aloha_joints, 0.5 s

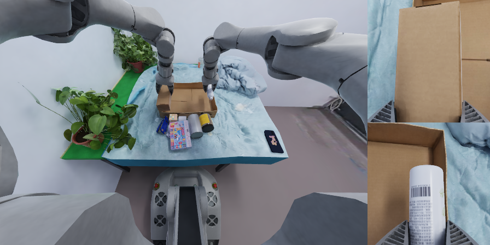R joints 41 -13 -107 -43 143 -50 -55, 714 -171 158, 35 -21 -91, -3 -98 22, 44. L joints -60 16 132 -67 -169 39 53, 650 153 183, 27 18 -95, 2 -98 -18, 81. Base. Head 0 54. Camera 50 26 648, 59 -1 -80, 0 -100 1
[-1.039, 0.284, 2.297, -1.162, -2.944, 0.679, 0.926, 0.68, 0.719, -0.227, -1.870, -0.745, 2.488, -0.879, -0.956, 0.37, 0.000, 0.000, 0.000, 0.000, 0.945]

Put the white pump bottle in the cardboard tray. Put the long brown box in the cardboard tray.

[-1.040, 0.285, 2.297, -1.164, -2.943, 0.676, 0.926, 0.63, 0.719, -0.227, -1.870, -0.745, 2.488, -0.879, -0.956, 0.32, 0.024, -0.002, 0.000, 0.000, 0.945]
